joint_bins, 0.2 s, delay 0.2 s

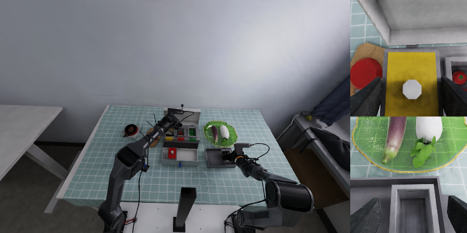R joints -8 86 -27 -28 -16 21, 349 -309 90, 75 3 -66, 5 -100 0, 71. L joints -33 118 -109 23 61 -38, 476 72 183, 55 7 -83, -2 -100 -9, 60. Camera -110 38 865, 70 0 -71, 2 -100 2

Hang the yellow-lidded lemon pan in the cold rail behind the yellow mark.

128 128 128 128 128 128 181 128 128 128 128 128 128 135
